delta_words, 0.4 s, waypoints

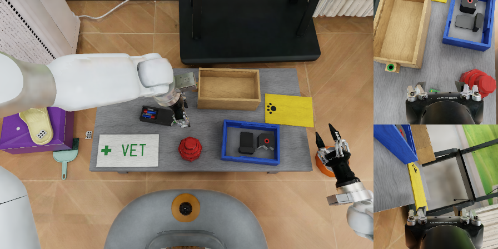R 463 850 287, -21 7 97, 26 -96 13, 61. L 3 840 334, 30 95 3, 12 -1 -99, 69. Camera 1198, 0 94 34, 100 0 0

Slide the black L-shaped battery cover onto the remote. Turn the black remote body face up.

R left 50 up 24 away 19 tipnear 10 cw 5 tipleft 15 open 5 L left 112 down 5 away 26 cw 18 tipleft 2 open 1
